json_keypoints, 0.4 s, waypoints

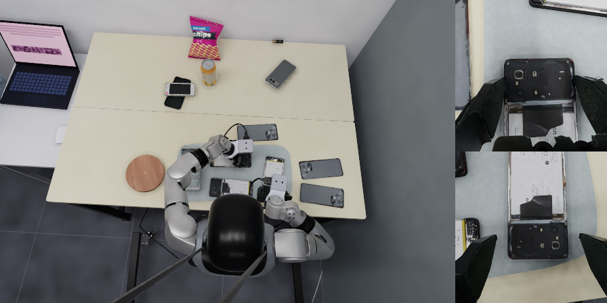R 193 -135 42, 57 -5 -82, -9 -100 0, 81. L 321 -26 20, 4 -59 -81, -100 -8 1, 66. Camera -22 26 1009, 34 1 -94, 7 -100 1
{"right": {"points": [124.8, -128.2, 140.0, 197.9, -84.5, 41.6, 188.5, -184.6, 41.6]}, "left": {"points": [317.0, 44.2, 117.6, 278.5, -29.4, 20.9, 364.1, -22.9, 20.0]}}

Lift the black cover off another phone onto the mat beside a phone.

{"right": {"points": [124.9, -128.1, 140.1, 198.0, -83.7, 41.8, 188.6, -185.1, 41.7]}, "left": {"points": [276.6, 182.0, 170.1, 259.2, 105.0, 72.7, 329.3, 124.3, 72.0]}}
